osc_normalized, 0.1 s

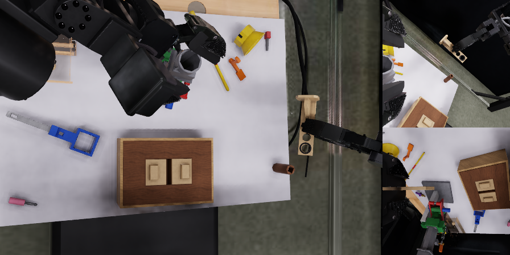R 314 -217 303, 33 61 -72, 13 73 67, 5. L 389 31 381, -19 -77 -60, -63 57 -53, 54. Camera 292 202 876, 4 -30 -95, -1 -95 30

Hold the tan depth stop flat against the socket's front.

[0.000, 0.000, 0.000, 0.000, 0.000, 0.000, 1.00, -0.024, -0.047, -0.010, 0.016, -0.047, -0.022, -0.31]
